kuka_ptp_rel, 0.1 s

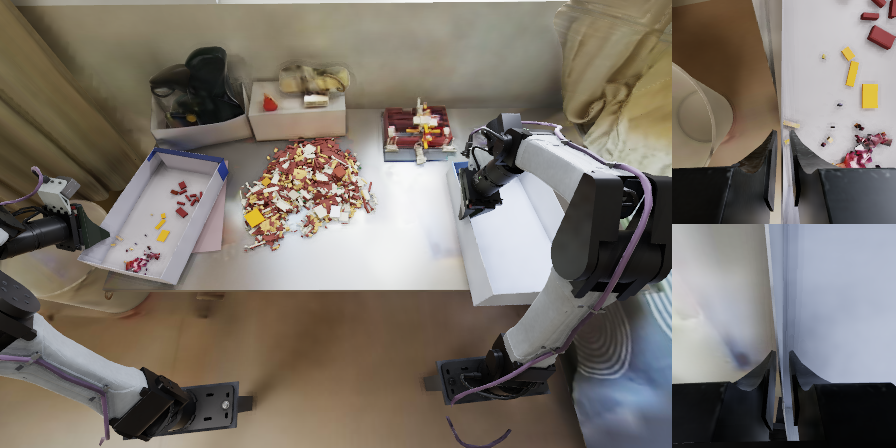R joints -9 111 80 -50 -8 -4, 358 -343 52, 18 11 -98, -6 -99 -13, 13. L joints 42 118 83 -33 42 50, 390 537 55, 65 -31 -69, -33 -94 11, 12. Camera -1 2 719, 48 -4 -88, -9 -100 -1

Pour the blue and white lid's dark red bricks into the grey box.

R: PTP_REL {A1 0.03, A2 -0.05, A3 -0.01, A4 -0.01, A5 0.07, A6 0.03}
R: GRIP(53.4)
L: PTP_REL {A1 0.00, A2 0.07, A3 0.03, A4 -0.11, A5 0.05, A6 -0.03}
L: GRIP(53.4)
